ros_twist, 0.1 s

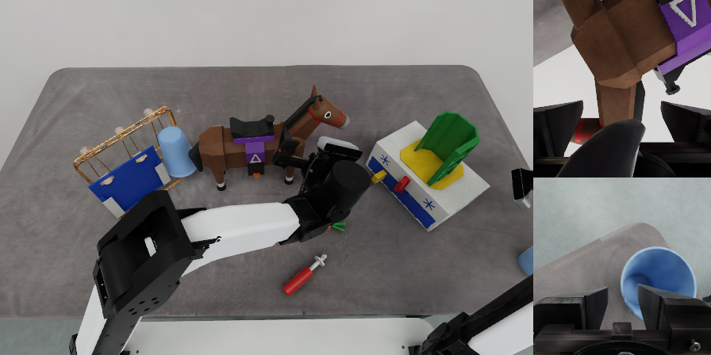R 222 -597 112, -34 -36 -87, -85 51 12, 32. L 394 -72 195, 98 17 -12, -9 86 50, 88. Camera -5 8 695, 52 -1 -85, -1 -100 0

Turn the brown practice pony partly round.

right_twist: {linear: {x: 0.011, y: 0.016, z: 0.039}, angular: {x: 0.00, y: 0.00, z: 0.00}}
right_gripper: {position: 0.032}
left_twist: {linear: {x: 0.041, y: 0.001, z: 0.000}, angular: {x: 0.00, y: 0.00, z: 0.00}}
left_gripper: {position: 0.088}
